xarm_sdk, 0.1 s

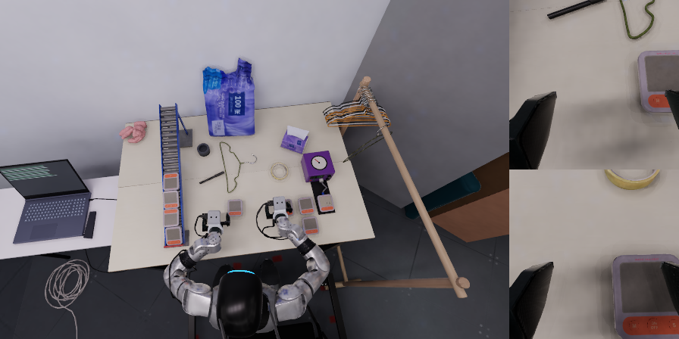R 387 -117 68, 76 11 -64, 15 -99 0, 82. L 322 147 89, 80 10 -59, 9 -100 -4, 82. Camera 57 -45 1145, 42 3 -91, 4 -100 -2
right.set_servo_cartesian([387.4, -116.6, 67.9, -179.6, -50.1, 8.1])
right.set_gripper_position(846)
left.set_servo_cartesian([322.4, 147.4, 89.2, -176.1, -54.1, 2.1])
left.set_gripper_position(846)

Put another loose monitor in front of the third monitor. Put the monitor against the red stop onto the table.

right.set_servo_cartesian([383.3, -58.2, 65.9, -180.4, -50.0, 7.2])
right.set_gripper_position(847)
left.set_servo_cartesian([276.9, 196.7, 114.9, -178.4, -54.5, 4.4])
left.set_gripper_position(849)
